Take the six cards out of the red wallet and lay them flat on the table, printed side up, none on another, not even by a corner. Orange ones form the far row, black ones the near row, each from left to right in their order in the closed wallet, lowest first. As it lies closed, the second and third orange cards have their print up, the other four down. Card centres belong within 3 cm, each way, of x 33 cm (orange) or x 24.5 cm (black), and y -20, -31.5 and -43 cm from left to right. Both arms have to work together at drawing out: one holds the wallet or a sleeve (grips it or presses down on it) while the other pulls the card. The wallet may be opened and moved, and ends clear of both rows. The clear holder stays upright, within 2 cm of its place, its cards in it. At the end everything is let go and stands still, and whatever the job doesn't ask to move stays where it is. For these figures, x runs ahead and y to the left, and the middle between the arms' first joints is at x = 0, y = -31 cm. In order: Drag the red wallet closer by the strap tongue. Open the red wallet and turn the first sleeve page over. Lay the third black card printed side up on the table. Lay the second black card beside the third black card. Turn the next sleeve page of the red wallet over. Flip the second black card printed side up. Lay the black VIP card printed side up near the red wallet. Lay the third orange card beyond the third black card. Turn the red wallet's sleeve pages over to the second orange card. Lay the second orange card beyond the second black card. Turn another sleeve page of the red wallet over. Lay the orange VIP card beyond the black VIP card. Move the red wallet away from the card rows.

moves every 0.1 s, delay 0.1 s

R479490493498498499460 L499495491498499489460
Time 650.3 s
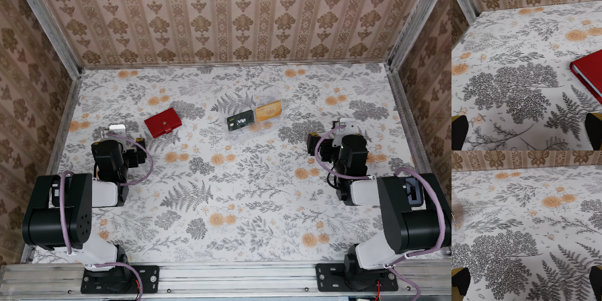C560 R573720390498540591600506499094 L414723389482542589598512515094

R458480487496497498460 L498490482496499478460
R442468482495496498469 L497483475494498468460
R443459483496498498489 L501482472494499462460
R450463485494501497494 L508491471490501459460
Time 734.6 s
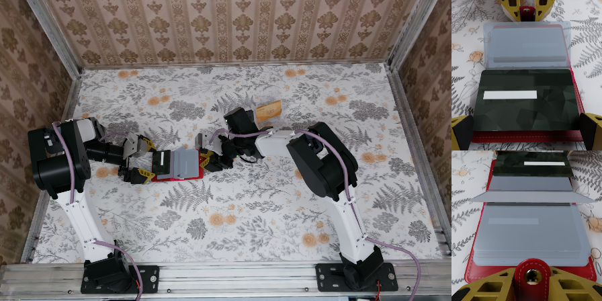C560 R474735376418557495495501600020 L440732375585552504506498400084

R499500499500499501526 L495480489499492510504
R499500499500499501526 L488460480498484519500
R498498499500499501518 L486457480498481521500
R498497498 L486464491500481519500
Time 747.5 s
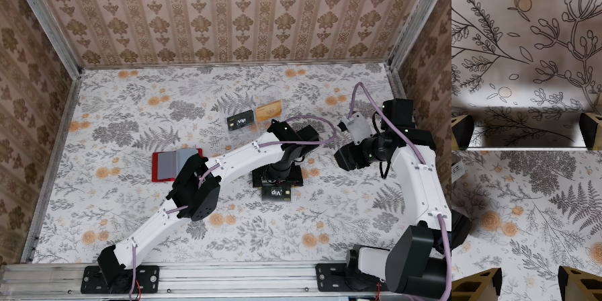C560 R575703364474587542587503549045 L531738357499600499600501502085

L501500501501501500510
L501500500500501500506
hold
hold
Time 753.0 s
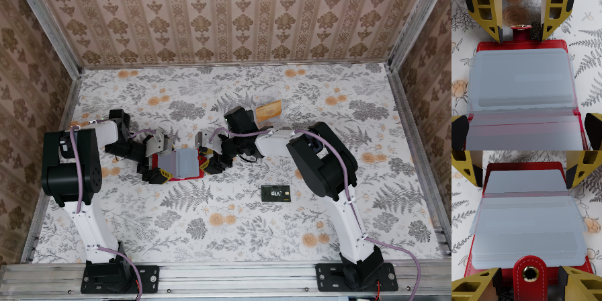C560 R474735377418557496496501600045 L454733375576564502506497400093

L504492501502499496500
R501502499 L504492501502500496500
R501502499 L504492501501500496500
R501502499 L504492501501500496500
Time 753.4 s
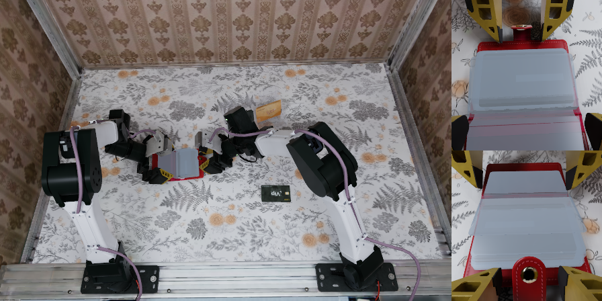C560 R474735377417556496496501600045 L454733375577564502506497400093

R501502499 L504492501501500496500
R501502499 L504492501501500496500
R501502499 L504492501501500496500
R501502499 L504492501501499496500
R501502499 L504492501501500496500
R501502499 L503493501501500497500
R501502499 L502494501
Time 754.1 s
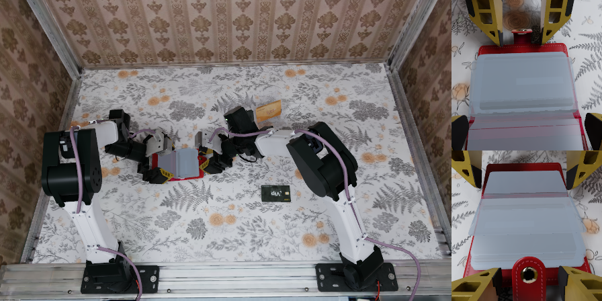C560 R474735377417556496496500600045 L454732375578563503506497400093

R501502499 L502495501
R501502499 L502495501
R501502499 L502495501
R501502499 L502495501
R501501499 L502495501
L501495501
L501496501
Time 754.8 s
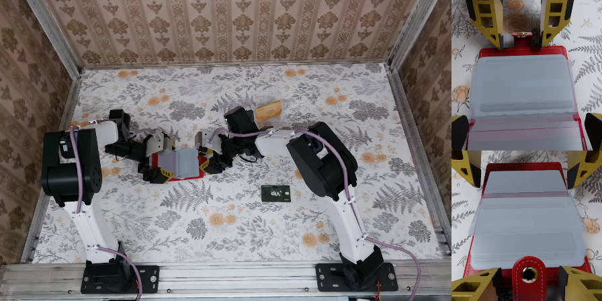C560 R474735377417556496496501600045 L454732375578562503505497400093

L500497501
L500497501
L500497501
L500497501
L500497501
L500497501
R499495499500499498500 L489488499501498500500
R498491499500498496500 L478478497501497500500
R496489499500497495500 L467476496501495500500
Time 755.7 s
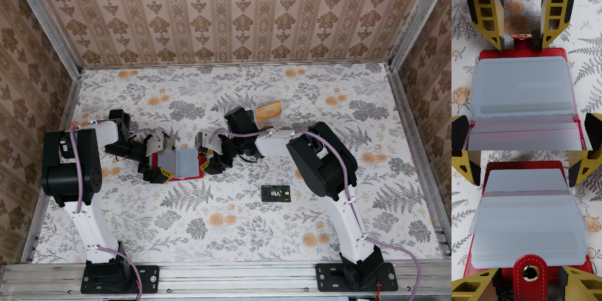C560 R475736377418557496496501600045 L454731375579561503506497400093

R493485500501497495500 L462478497501495500500
R492486500502496496500 L468486495501496500500
R493491498502497496500 L475491493
R494494498502497496500 L480493492499499500500
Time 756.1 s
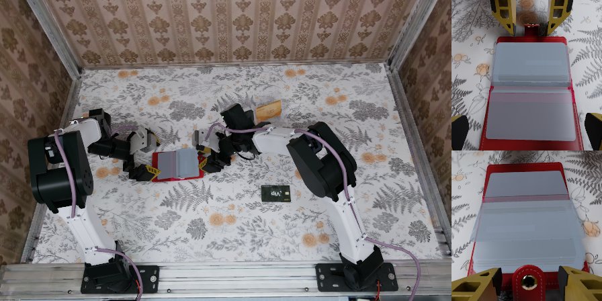C560 R473734377420560495495502600045 L444726375579561509512499401093

R495495499502498497500 L481493494
R494495500502498498500 L482494495499498500500
R495496501502498498500 L485496495
R494495501502498498500 L486497495
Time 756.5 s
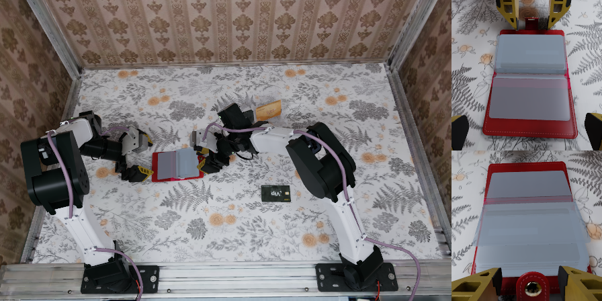C560 R472734376422562495495502600045 L439725375579561511514500401093

R494495501502498499500 L488497496
R493496500502497499500 L490498496
R491497500 L493499496
R491497500 L495501495497499500500
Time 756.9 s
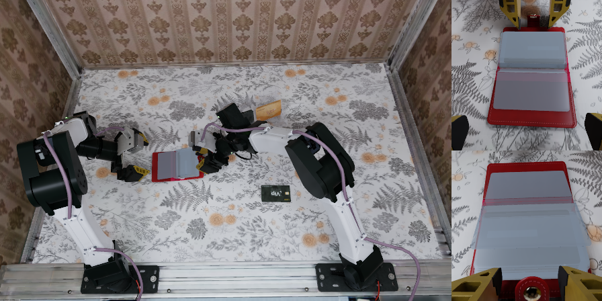C560 R472734377422563495495502600045 L437724375579561512514501401093

R493496500 L495501496497499500500
R495495500 L495501496497499500500
R496494501 L495501496497499500500
R496494501 L495501496497499500500
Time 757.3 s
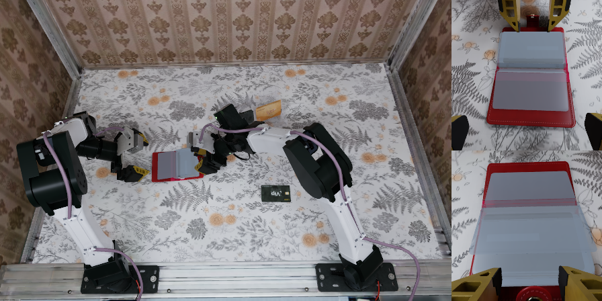C560 R471734376423563494495502600045 L437724374579561512514501401093

R496494501 L495501496497499500500
R496494501 L495501496497499500500
R496495501 L496501497
R498498500 L498501497
L499502498
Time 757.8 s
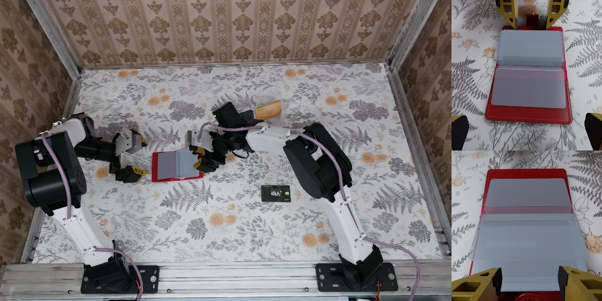C560 R470733377423563494493501600045 L436724374579560512515500401093

R501502499 L499502499
L499502499
L499502499
L499502499
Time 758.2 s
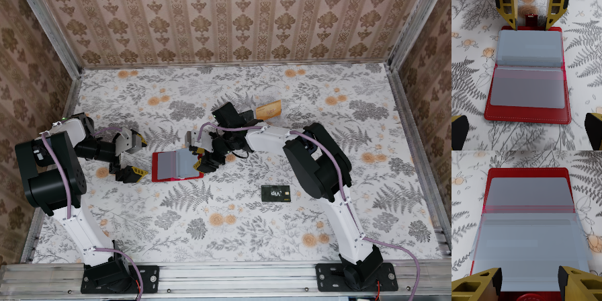C560 R470733376423563494493501600045 L436723373579560511515499401093

L499502499
L499502500
L499502500
L499502500
L499502500
R497499500 L499502500
R493498500 L499502500
R492496499500500501500 L499502500
R493495498499500502500 L499502500
R495495498498501502500 L499502500
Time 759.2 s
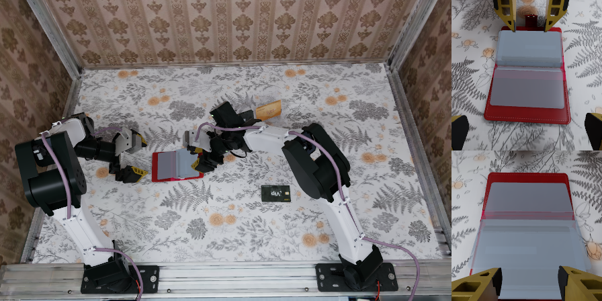C560 R468732376423563494492500600045 L436723373579560511515499401093

R495492500498501503500 L499503500
R493490500498501506500 L500503499
R491487500498501508500 L500503499
R488486500498501509500 L500503499
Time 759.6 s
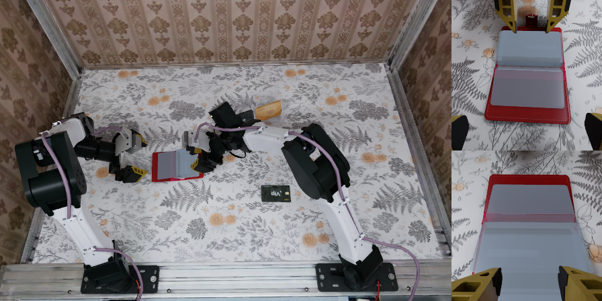C560 R467732376422563494492500600045 L436723374579560511515499401093

R486486499498500511500 L500503499
R483487497498500510500 L500503499
R481488497499499510500 L500503499
R479490496499499508500 L500503499
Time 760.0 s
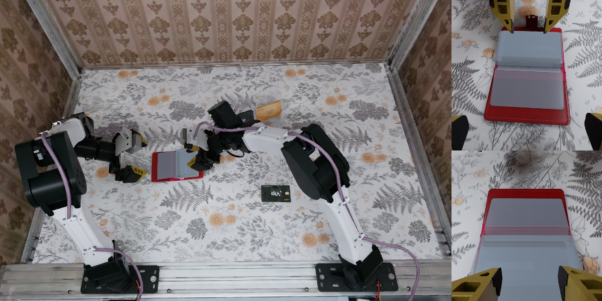C560 R465730377419559494493500600045 L436723374579560511515499401093

R478490497499500507500 L500503499
R476488499499500505500 L500503499
R475487501500500503500 L500502500
R476490502500501501500
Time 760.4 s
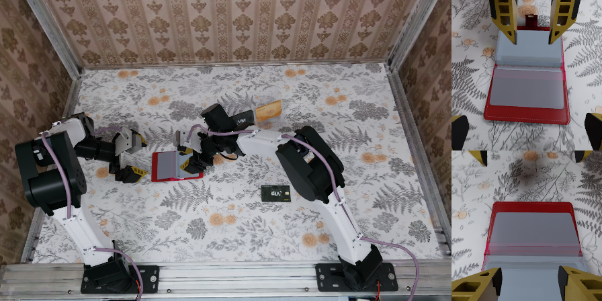C560 R459729375418557493492501600045 L435724373579561511515499401093

R480497500499502498500
R484506499497503495500
R487512499497503494500
R493511500497503495500
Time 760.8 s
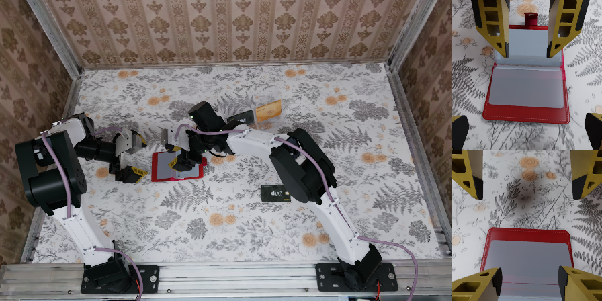C560 R451727375418557493490498599045 L435724373579561511515499401093

R497511500497503495500
R498510501497503495500
R497509502498503496500
R497508500498502497500
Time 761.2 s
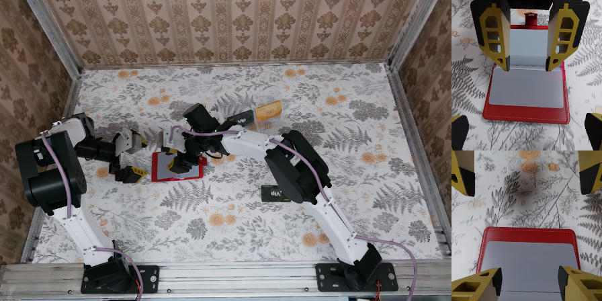C560 R449730375421560493491499600045 L435724373579561511515499401093

R499509499498502498500
R500509500
R501509501
R501507501
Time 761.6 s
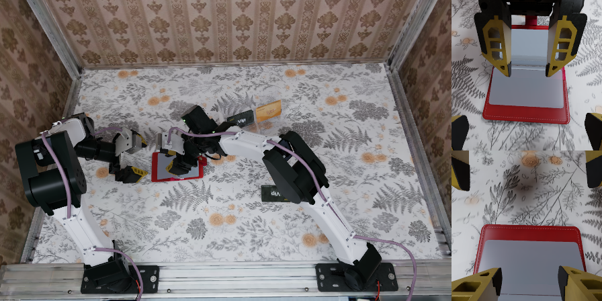C560 R449732375422562493491500600045 L435724373579561511515499401093

R501506501
R501505501
R501505501
R501505501
R501505501
R501505501
R500505501
R500503501
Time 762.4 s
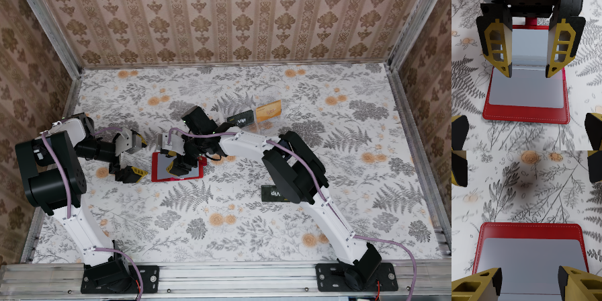C560 R449733375422562493492501600045 L435724373579561511515499401094

hold
hold
hold
R504491501
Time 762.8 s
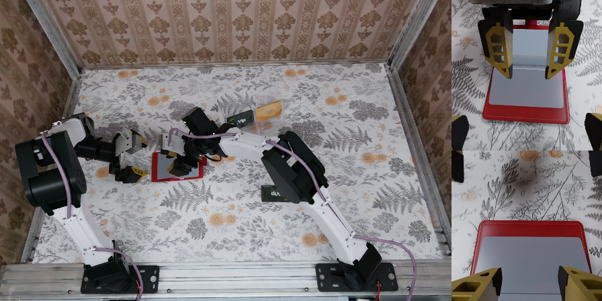C560 R449734375422562493492501600045 L435724373579561511515499401094

R508483501
R521479502500500502500 L501500500
R533476501 L501501500
R545474503499500503500 L512504501500501500500
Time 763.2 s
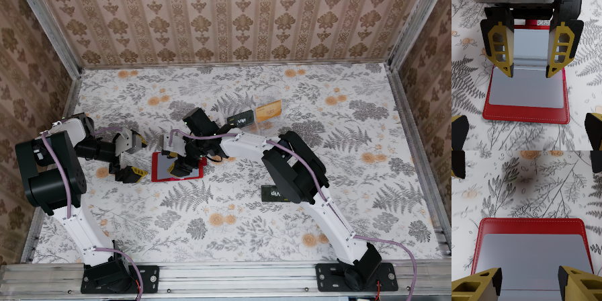C560 R451734374422562493493502600045 L435724373579561511515499401094

R548471506500499505500 L521507502500502500500
R544478505502498506500 L533510502500504500500
R535483503503497507500 L536511501499504500500
R523485499503496506500 L526508502
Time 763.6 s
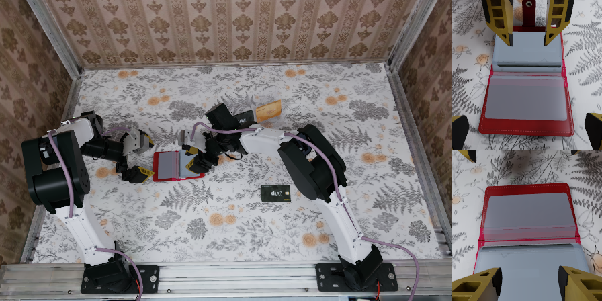C560 R466732376421561494496504600045 L442726374579561508511499401094

R519489498502496505500 L520507503
R520492498502497503500 L516508503500499499500
R522494499501498503500 L516508501
R518494499 L513505501
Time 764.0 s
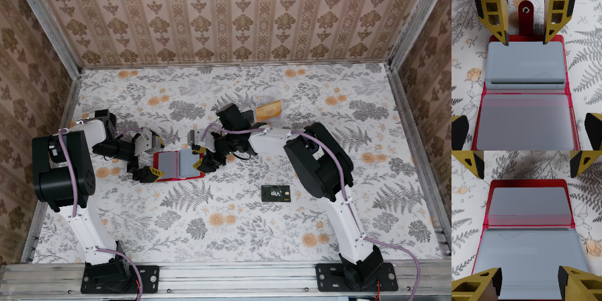C560 R471733376418557494494503600045 L448728375578562506509499400094

R509490499502498502500 L511506500
R502488499503497503500 L509506500
R501490499503497502500 L511507499
R501490498502497502500 L509506499
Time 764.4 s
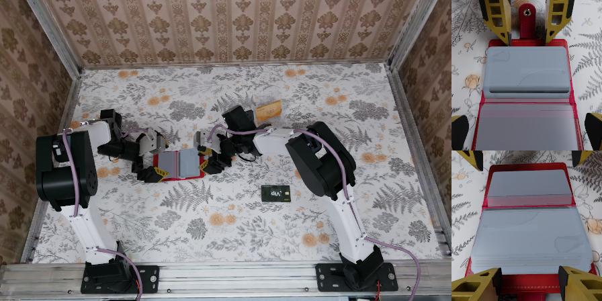C560 R474735377419558494495504600045 L451729375578562507509499400094

R500493499502497502500 L507505499
R500496499502497502500 L505504498
R499498499502497502500 L505503498
R499498499502497502500 L505502497
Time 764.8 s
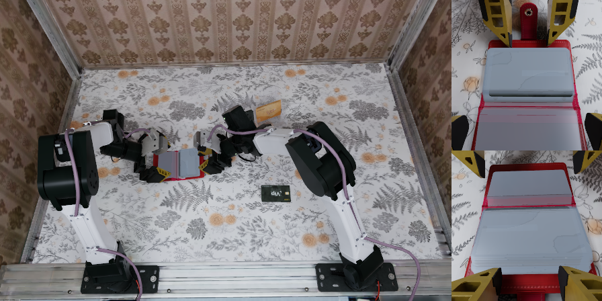C560 R474735377418558494495504600045 L452730376578562507510499400094

R499498499502497502500 L505502497
R499498498502498502500 L505502497
R500498498502497502500 L505502497
R500498498501497502500 L504502496
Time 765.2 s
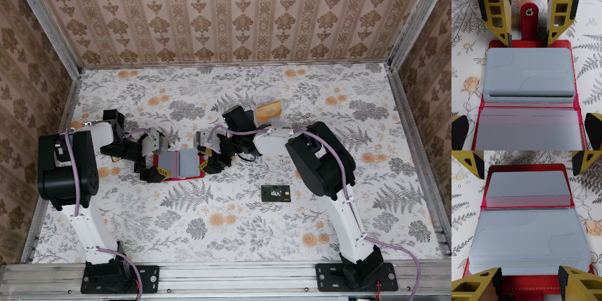C560 R473735377418557494495503600045 L452730376578562507510499400094

R500498498 L504502496
R500498498 L504501497
R500498498 L503500498
R500498498501497501500 L503500498
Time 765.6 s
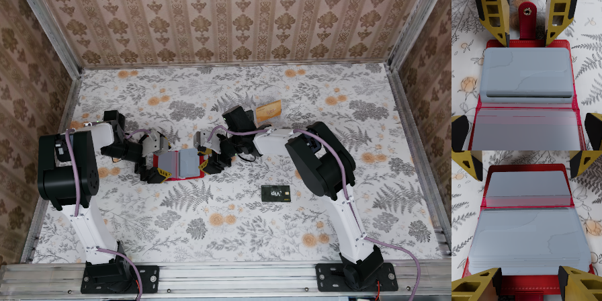C560 R473735377418557494495502600045 L452731375578562507510499400094

R500498498 L503500498
R500498498 L503500498
R500498498 L503500498
R500498498 L503500499
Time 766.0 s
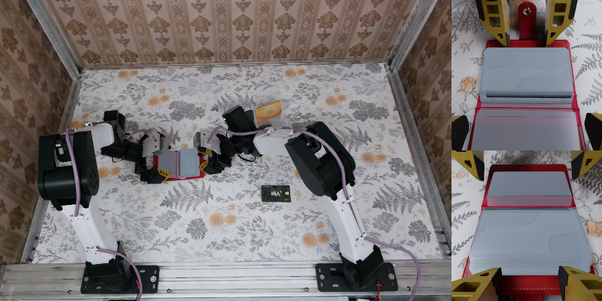C560 R473735377418557494494502600045 L452731375578562507510499400094

R500498498 L502499499
R500497498 L502499500
R500498499 L502498500
R500498499 L502498500
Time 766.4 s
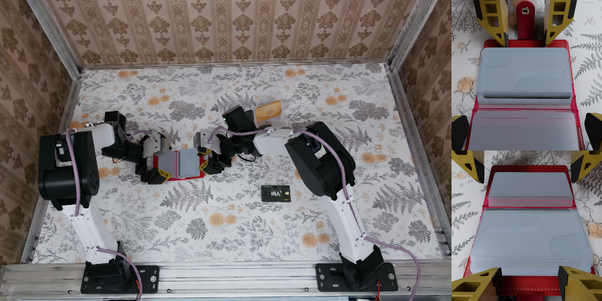C560 R473735377418556493493501600045 L452731375578562507510499400094

L501498500
L501498500
L501498500
L501498500
L501498500
R503499500 L504500500501501496500
R505500500 L506502500501500492500
